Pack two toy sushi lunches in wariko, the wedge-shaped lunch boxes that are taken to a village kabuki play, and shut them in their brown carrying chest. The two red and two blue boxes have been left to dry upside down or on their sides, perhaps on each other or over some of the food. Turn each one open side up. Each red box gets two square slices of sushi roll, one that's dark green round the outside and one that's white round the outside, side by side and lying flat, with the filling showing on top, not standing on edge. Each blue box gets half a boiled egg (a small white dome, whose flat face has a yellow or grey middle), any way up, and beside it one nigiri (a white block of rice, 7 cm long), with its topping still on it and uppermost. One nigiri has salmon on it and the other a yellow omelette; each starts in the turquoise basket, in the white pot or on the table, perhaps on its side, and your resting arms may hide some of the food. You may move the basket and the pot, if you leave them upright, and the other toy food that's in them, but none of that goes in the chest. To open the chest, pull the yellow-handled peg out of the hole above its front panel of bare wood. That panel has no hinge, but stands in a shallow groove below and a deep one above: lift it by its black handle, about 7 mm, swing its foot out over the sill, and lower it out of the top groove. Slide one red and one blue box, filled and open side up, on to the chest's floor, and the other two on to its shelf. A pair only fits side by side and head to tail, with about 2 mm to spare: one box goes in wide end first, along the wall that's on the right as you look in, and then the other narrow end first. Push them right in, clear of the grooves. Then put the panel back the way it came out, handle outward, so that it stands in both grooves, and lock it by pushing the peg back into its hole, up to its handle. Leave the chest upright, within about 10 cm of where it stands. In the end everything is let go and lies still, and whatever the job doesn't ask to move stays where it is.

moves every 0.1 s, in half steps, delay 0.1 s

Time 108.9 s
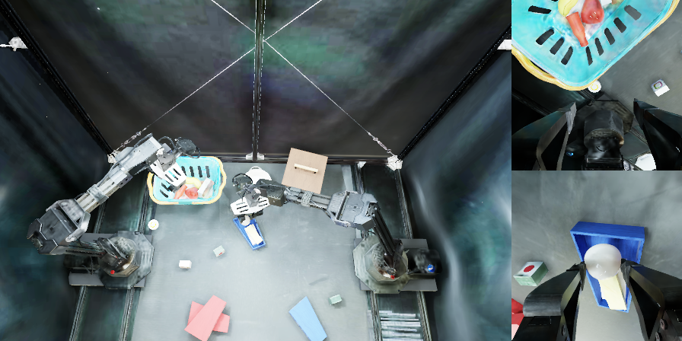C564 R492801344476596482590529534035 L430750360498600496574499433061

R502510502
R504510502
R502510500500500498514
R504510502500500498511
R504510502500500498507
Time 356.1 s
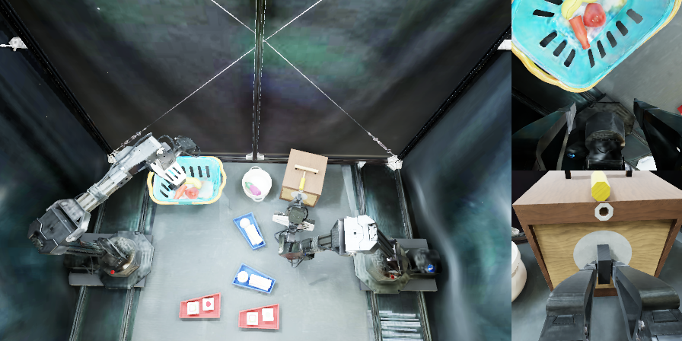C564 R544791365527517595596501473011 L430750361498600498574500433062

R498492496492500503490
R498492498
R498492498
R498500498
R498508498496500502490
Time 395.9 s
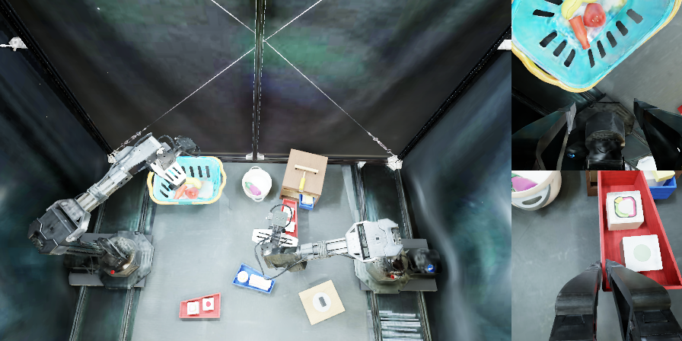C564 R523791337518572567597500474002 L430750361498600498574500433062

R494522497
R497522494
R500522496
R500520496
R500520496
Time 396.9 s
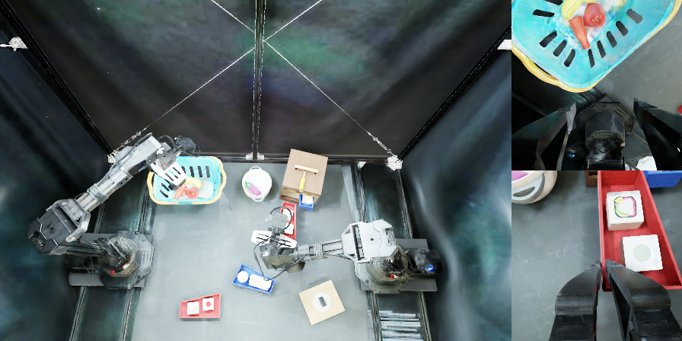C564 R522796337518573566596502472002 L430750361498600498574500433062

R500516500
R502514500
R500512500
R502510500
R500508500
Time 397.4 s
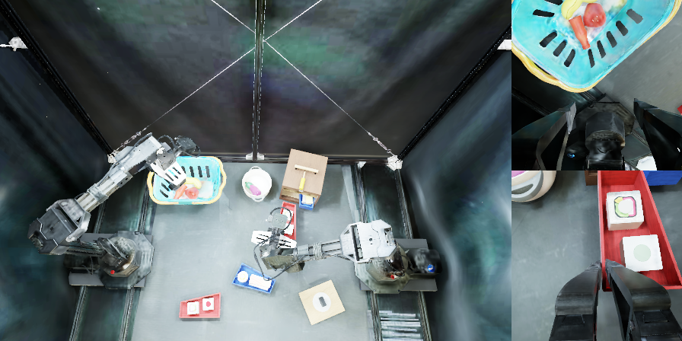C564 R522797337518573566596502472002 L430750361498600498574500433062

R500508500
R500508500
R500508500
R500508500
R500506498
R500504500
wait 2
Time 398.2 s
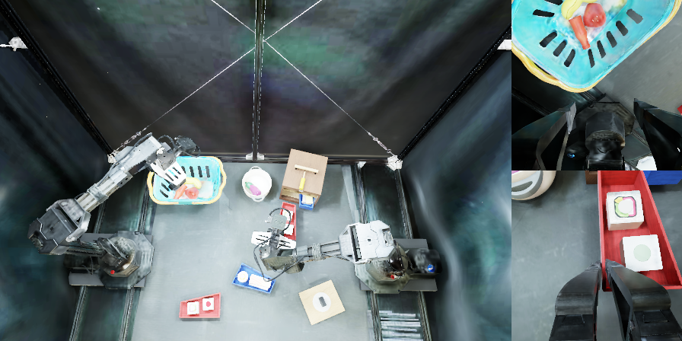C564 R522798337518572567596501473002 L430750361498600498574500433062

hold
R503502510
R506502517498500500499
R506502521
R504498520
R504494520
R506494519498500500499
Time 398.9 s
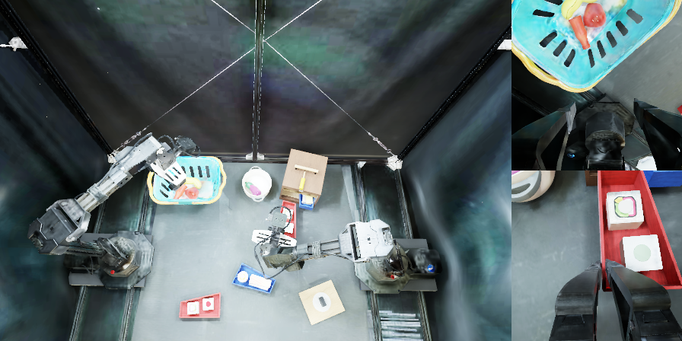C564 R523799339518572567596501473002 L430750361498600498574500433062

R504494522
R505492524496500502499
R504490518
R501488510
R499488506
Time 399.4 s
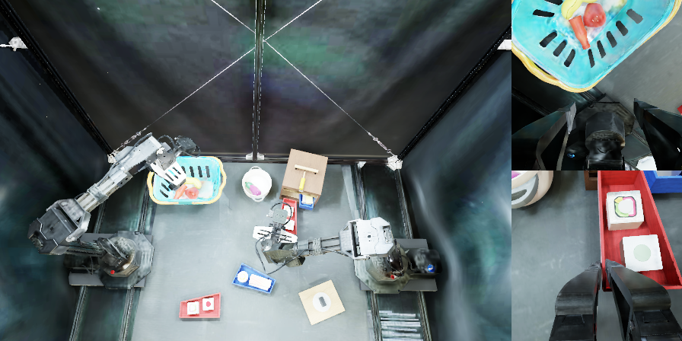C564 R524800342518573566596500473002 L430750361498600498574500433062

R500486504
R500486504
R498488504
R498488504
R498488504
R498488504
R498488504
R498488504
R500490504
R500494504
hold
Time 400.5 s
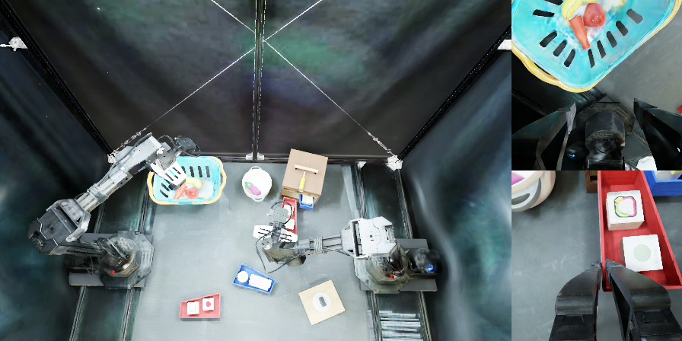C564 R524799342517574566596501474002 L430750361498600498574500433062

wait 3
R503500512
R506500521
R510500531
R508500535
R508500537
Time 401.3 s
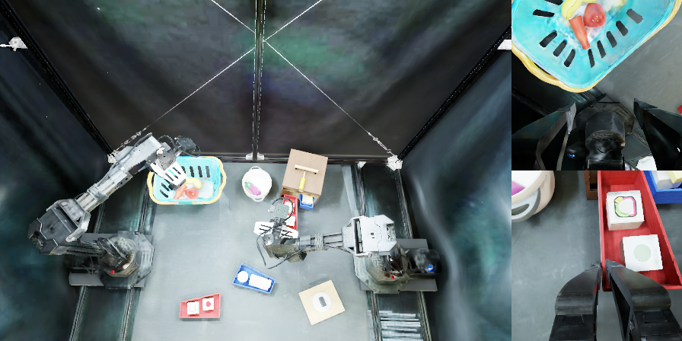C564 R525799346517574565596501473002 L430750361498600498574500433062

R506502538
R507502542
R507500540
R508502535
R505502530
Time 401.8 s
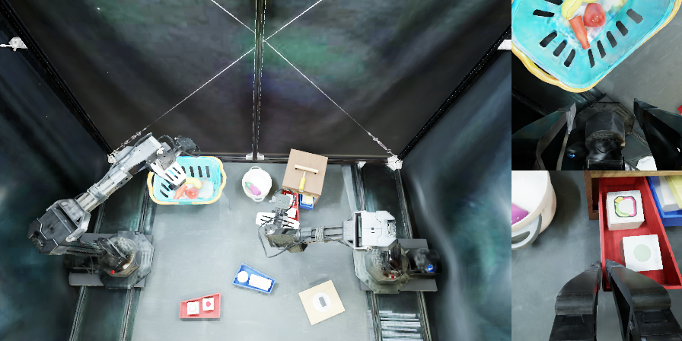C564 R526799354517574565596501473002 L430750361498600498574500433062

R503500524
R502500520
R502500518
R502500518
R504502518
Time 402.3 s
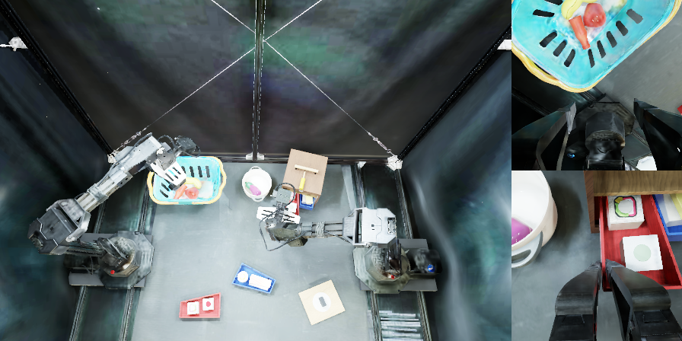C564 R527799359517574565596501473002 L430750361498600498574500433062

R504502514
R501500508
hold
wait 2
R501500512
R502502522502500500499
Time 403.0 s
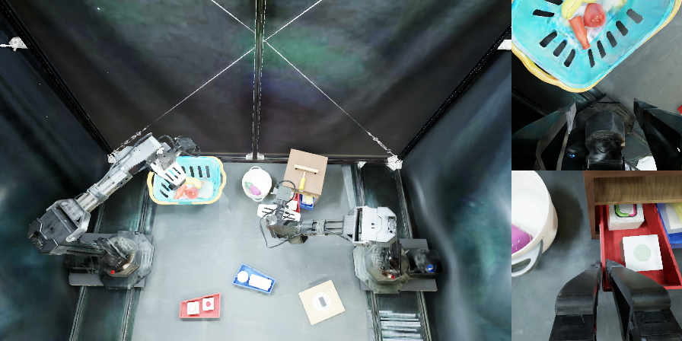C564 R527799361517574565596501473002 L430750361498600498574500433062

R508504531
R508506533504500498499
R508508533
R508510531
R506512521
